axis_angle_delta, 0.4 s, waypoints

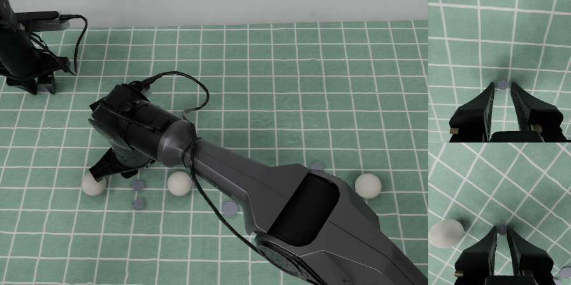R 330 143 15, 16 9 -98, 56 -83 1, 18. L 494 341 14, 9 1 -100, 4 -100 -1, 28. Camera 10 -13 689, 47 4 -88, 0 -100 -4

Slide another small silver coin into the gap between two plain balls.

right gripper: 3.2
left position: 0.0 0.0 0.0; gripper: 1.1
